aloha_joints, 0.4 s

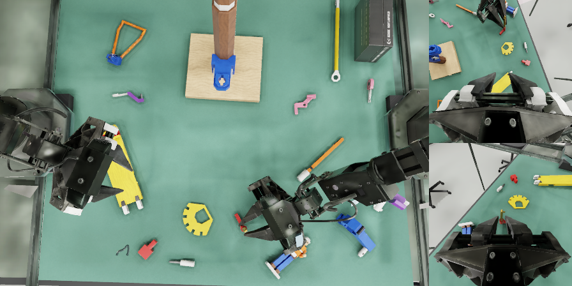R joints 24 17 41 -10 -25 7, -206 -39 43, -40 72 -56, 88 48 0, 18. L joints -22 -30 49 -1 36 0, -113 190 184, -20 -54 -82, -94 35 0, 34. Camera -154 8 795, 17 3 -98, 1 -100 -3
[-0.376, -0.529, 0.863, -0.009, 0.626, 0.005, 0.46, 0.426, 0.289, 0.716, -0.181, -0.432, 0.123, 0.25]

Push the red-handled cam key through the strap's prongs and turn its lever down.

[-0.376, -0.529, 0.863, -0.009, 0.626, 0.005, 0.47, 0.425, 0.287, 0.708, -0.180, -0.427, 0.120, 0.24]
